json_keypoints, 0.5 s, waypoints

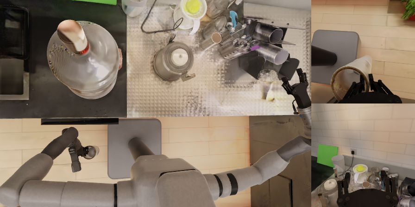R 435 -503 502, 90 44 0, 44 -90 1, 72. L 41 368 -95, -54 -17 -82, -17 98 -9, 11. Camera 314 204 1139, 2 -22 -97, -2 -97 22
{"right": {"points": [327.3, -555.5, 502.1, 414.6, -461.1, 501.8, 455.4, -544.1, 502.6]}, "left": {"points": [105.7, 387.7, 3.5, 38.2, 382.6, -96.8, 43.4, 352.6, -94.1]}}

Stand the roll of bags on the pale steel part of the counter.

{"right": {"points": [327.3, -555.5, 502.1, 414.7, -461.2, 501.7, 455.4, -544.1, 502.6]}, "left": {"points": [149.2, 285.8, 74.6, 84.4, 295.5, -26.5, 80.5, 276.1, -23.9]}}
